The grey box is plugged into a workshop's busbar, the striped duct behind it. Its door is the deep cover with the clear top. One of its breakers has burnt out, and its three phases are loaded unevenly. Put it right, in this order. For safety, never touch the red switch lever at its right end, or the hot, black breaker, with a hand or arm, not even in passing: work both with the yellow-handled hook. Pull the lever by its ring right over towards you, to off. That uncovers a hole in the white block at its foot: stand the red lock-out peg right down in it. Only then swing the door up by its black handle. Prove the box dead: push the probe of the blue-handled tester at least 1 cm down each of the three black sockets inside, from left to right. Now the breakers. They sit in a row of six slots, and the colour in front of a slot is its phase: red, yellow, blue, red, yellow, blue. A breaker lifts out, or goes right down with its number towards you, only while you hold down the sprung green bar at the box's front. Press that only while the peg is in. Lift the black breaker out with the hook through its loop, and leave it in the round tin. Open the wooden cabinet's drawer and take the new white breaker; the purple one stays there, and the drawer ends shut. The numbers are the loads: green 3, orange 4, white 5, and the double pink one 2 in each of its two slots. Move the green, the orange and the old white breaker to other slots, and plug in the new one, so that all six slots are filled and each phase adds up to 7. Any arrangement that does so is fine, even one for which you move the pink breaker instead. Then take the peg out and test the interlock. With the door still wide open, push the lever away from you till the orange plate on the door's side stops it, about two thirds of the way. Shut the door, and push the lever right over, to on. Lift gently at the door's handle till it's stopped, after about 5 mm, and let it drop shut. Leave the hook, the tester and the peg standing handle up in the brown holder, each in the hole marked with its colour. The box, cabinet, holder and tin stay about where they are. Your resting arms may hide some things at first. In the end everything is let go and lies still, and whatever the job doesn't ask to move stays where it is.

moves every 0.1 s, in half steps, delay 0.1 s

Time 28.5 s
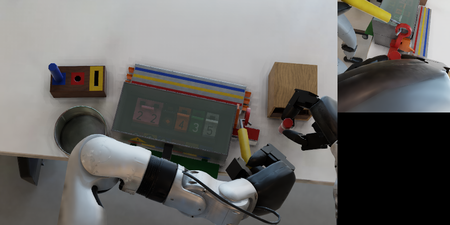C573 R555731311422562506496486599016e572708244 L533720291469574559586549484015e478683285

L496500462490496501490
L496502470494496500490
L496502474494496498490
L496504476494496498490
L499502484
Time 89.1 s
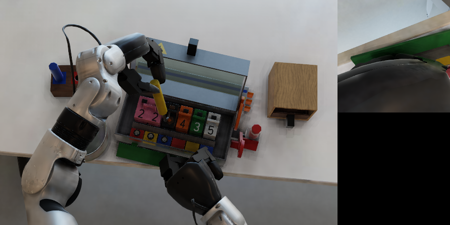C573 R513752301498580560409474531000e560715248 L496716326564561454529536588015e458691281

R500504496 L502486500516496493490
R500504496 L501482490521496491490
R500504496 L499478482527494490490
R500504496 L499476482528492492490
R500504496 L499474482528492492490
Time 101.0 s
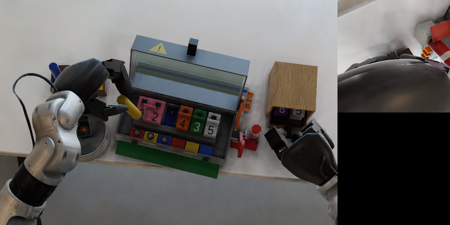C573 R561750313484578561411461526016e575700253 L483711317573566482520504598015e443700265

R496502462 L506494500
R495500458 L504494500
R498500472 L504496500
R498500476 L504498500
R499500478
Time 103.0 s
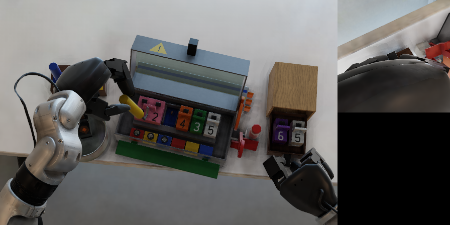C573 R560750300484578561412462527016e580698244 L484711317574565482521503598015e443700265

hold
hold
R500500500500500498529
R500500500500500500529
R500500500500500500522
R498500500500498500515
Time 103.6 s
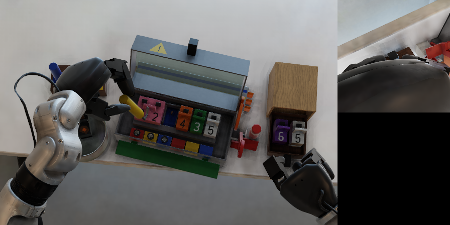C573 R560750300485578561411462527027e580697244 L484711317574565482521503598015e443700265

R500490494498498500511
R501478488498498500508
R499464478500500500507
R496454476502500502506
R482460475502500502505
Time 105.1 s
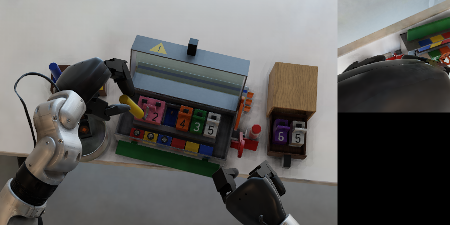C573 R535739292495580560410470532022e579699242 L484711317574565482521503598015e443700265

R417502519500498494488
R427508521498498494492
R433512522498498494491
R437516524498498496493
R455512517
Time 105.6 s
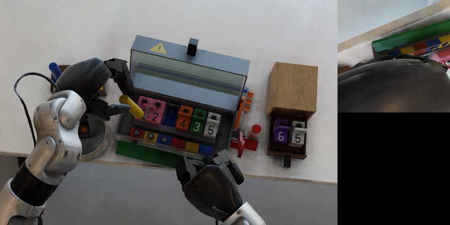C573 R519741297498581559409474532001e570707249 L484711317574565482521503598015e443700265

R473516514
R477520512500498498500
R479526509
R486526505
R492518503
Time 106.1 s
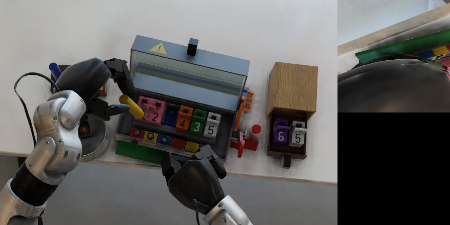C573 R514746300500581558408477532000e564711251 L484711317574565482521503598015e443700265

R490514499
R490514497
R492514497
R492514497
R492514497
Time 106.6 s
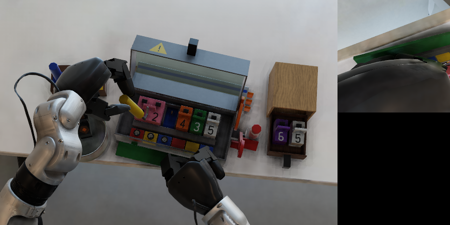C573 R513750300499581559408476531000e562713251 L484711317574565482521503598015e443700265

R494514496
R494512496
R494512496
R494510496
R494508496
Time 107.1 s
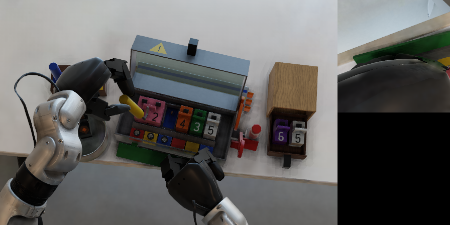C573 R513752300498580560408475531000e560714250 L484711317574565482521503598015e443700265

R494508496
R494506496
R494506496
R492506497
R492506497
R494506496
R494506496
R492506497
R492506497
R492506497
R494506496
R494506496 L500502506494504502490
R492506497 L501504510488506503490
R492506497 L503512518476510506490
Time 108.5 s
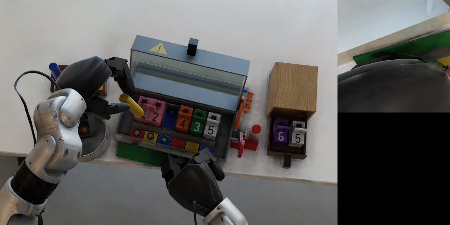C573 R513752300498579561408474530000e560714250 L484710318573565481522504598015e444699266

R494506496 L503518522468512506490
R494506496 L504522526466512506490
R492506497 L504526524466510506490
R492506497 L503524522468510506490
R492506497 L501526520470508508490
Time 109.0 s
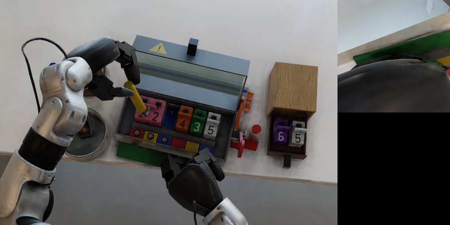C573 R513752300498579561408474530000e560714250 L486711324568563462530523593015e449693275

R494506496 L501528514476504508490
R494506496 L501528512482502505490
R492506497 L501526510486502505490
R492506497 L501522512490500505490
R494506496 L499518510496498504490
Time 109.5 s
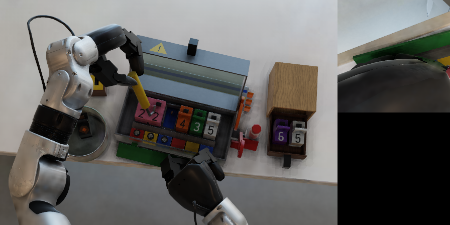C573 R513752300498579561408474530000e560714250 L487713328565559453533535588015e454688280

R494506496 L499512510502498502490
R492506497 L498498502514496497490
R492506497 L495492492520494497490
R494506496 L497486482524494494490
R494506496 L499480482526492492490
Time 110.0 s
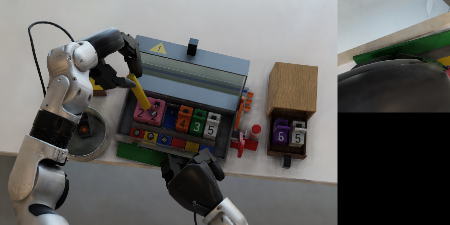C573 R513752300498579561408474530000e560714250 L486716328566562458530530591015e453691278

R492506497 L499478482528492492490
R492506497 L499476482528492492490
R494506496 L499474482526494492490
R494506496 L499472482524494492490
R492506497 L501460488518494493490
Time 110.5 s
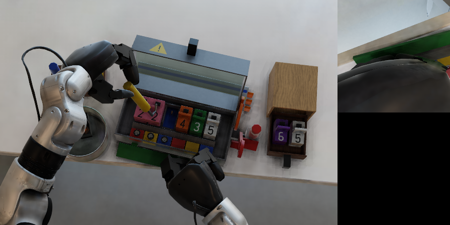C573 R513752300498579561408474530000e560714250 L485713324571565473526512596015e447696272

R492506495 L503452492512496495490
R492506497 L512462495506498498490
R492506497 L518478493
R494506496 L520488493
R494506496 L518494493
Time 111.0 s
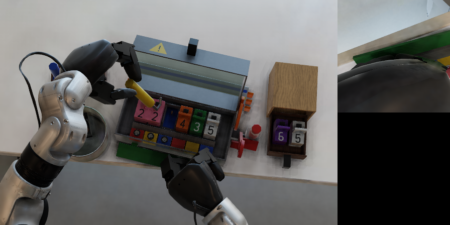C573 R513752300498579561408474530000e560714250 L487706322573565479524504597015e446696271

R492506495 L512496497
R492506497 L512500497
R492506497 L514502497
R494506496 L516500497
R494506496 L508500499
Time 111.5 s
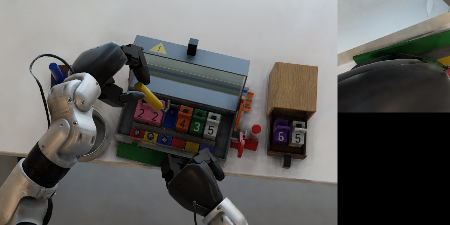C573 R513752300498579561408474530000e560714250 L491706321573564478524505597015e447696272

R492506497
R492506497
R492506497
R494506496
R494506496
R492506497
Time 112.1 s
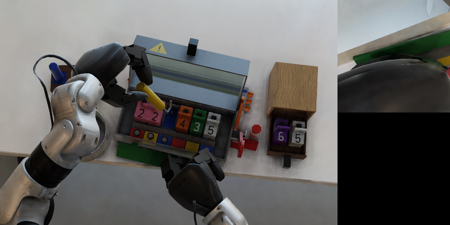C573 R513752300498579561408474530000e560714250 L491706321573565479524505597015e448696272

R492506497
R492506495
R494506496
R494506496
R492506497
R492506497
R494506496 L496500502494500502490
R494506496 L492500505488500505490
R492506497 L481508511477500512490
R492506497 L471516514467500518490
R492506497 L469528516463500518490
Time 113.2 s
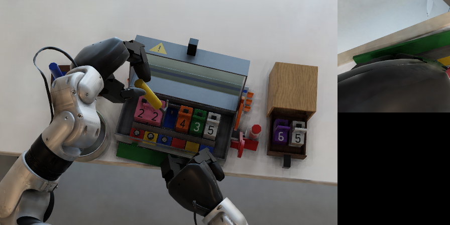C573 R513752300498579561408474530000e560714250 L490705322570567474524512596015e448693274

R494506496 L471534512463500516490
R494506496 L476530508473500512490
R492506497 L484526503482500507490
R492506497 L492524501488500505490
R492506497 L494520502490500503490
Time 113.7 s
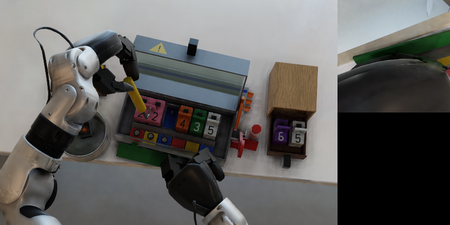C573 R513752300498579561408474530000e560714250 L485711325562568461522533592015e450688278

R494506496 L494518502492500503490
R494506496 L494512502
R492506497 L496512502
R492506497 L498516502
R494506496 L498516500
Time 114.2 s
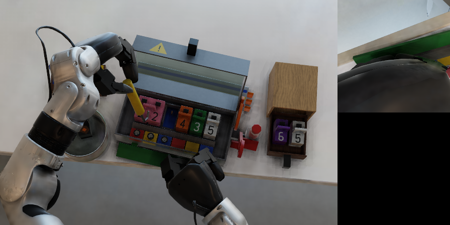C573 R513752300498579561408474530000e560714250 L485714325561567459522536591015e451689279

R494506496 L496510500
R492506497 L496506500
R492506497 L496504500
R492506497 L498504500
R494506496 L498504498
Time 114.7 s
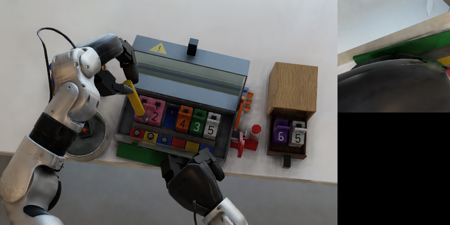C573 R513752300498579561408474530000e560714250 L485715325561567459522536591015e451689278

R494506496 L498502498
R492506495
R492506497
R492506497
R494506496
R494506496
R492506497
R492506497
R494506496 L500500504500504498490
R494506496 L500502506
R492506497 L501502512500506496490
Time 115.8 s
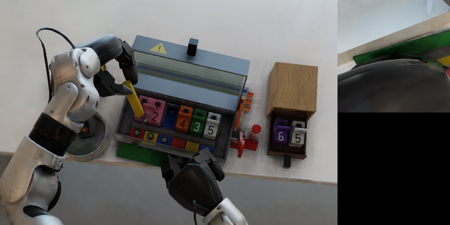C573 R513752300498579561408474530000e560714250 L484716325561567458522537590015e452689278

R492506497 L505500518500508496490
R492506497 L508498524500506496490
R494506496 L508498526
R494508496 L505500520502500498490
R492506495 L503500516506500498490
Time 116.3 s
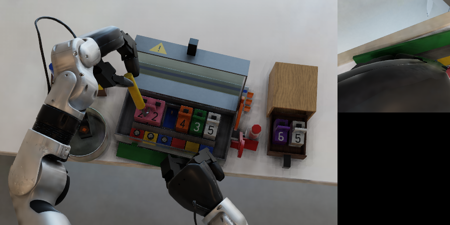C573 R513752300498579561408474530000e560714250 L485716329561566456525537590015e454688280

R494506496 L502494504512496497490
R494506496 L502490494518494495490
R492506497 L501486484524492492490
R492506497 L503482482528492492490
R494506494 L503476482527492490490
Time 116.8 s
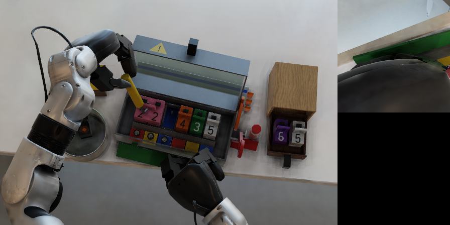C573 R513752300498579561408474530000e560714250 L484717328564569465522527594015e451691277

R494506496 L503474482527492490490
R492506497 L501474484525492490490
R492506495 L501472484526492492490
R492506495 L501460490520494495490
R494506496 L504450494514494495490
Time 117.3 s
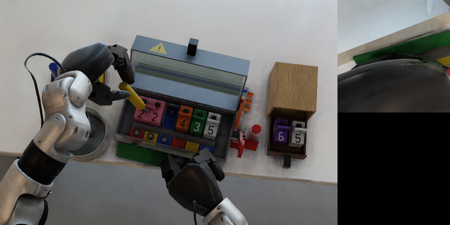C573 R513752300498579561408474531000e560714250 L484713324569570481517510598015e446696271

R492506497 L512460497508496497490
R492506497 L518474497
R494506496 L518486497
R494506496 L518492497
R492506497 L514492499
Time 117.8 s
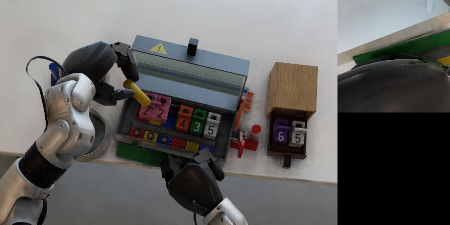C573 R513752300498579561408474531000e560714250 L486707322570570485515506599015e446695272

R492506497 L514494499
R492506497 L516498499
R494506496 L518500499
R494506496 L510498501
R492506495 L504496504
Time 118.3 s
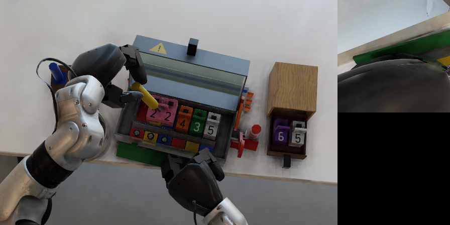C573 R513752300498579561408474531000e560714250 L489707321570569484515507599015e447695273

R492506495 L502496504
R494506496 L500496504
R492506497 L500496504
R492506495 L502496504
R494506496 L500496504
R492506497
R492506495
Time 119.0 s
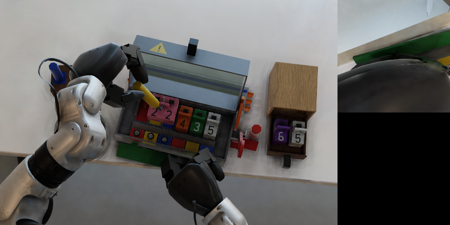C573 R513752300498579561408474531000e560714250 L490707322570570486515505599015e447695273

R494506496
R494506496
R492506497
R492506495
R492506495 L500502500
R492506497 L500506498
R492506497 L502514498500502500490
R494506496 L502524496
R494506496 L502526496
R492506497 L500524498
R492506497 L500518500
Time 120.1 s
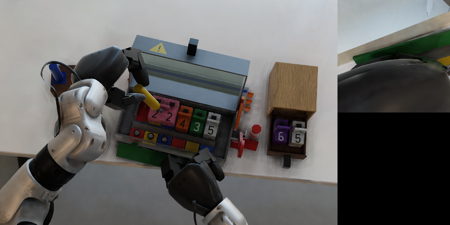C573 R513752300498579561408474531000e560714250 L490710321570570485516504599015e448697272

R492506495 L500518500
R494506496 L500520498
R494506496 L500520496
R492506497 L500516498
R492506495 L500514498
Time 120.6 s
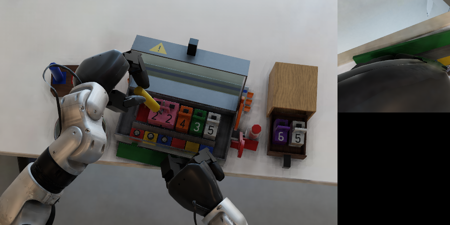C573 R513752300498579561408474531000e560714250 L490713321570570486516504599015e448699271

R492506495 L500512498
R494506496 L500508496
R492506495 L500506498
R492506495 L500506498
R492506497 L500506498
R494506496 L500506496
R494506496 L500506498
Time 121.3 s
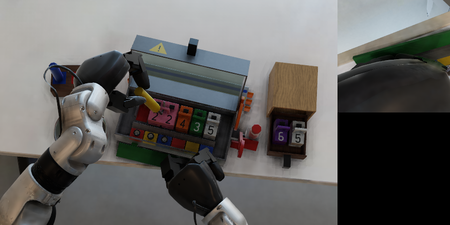C573 R513752300498579561408474531000e560714250 L490714322570570485516504599015e448699270

R492506497 L500504498
R492506495
R494506494
R492506497
R492506495
R494506494
R494506496 L502502502496502500490
R492506497 L502502506490504503490
R492506497 L505502512482508503490
R492506495 L507502518476510506490
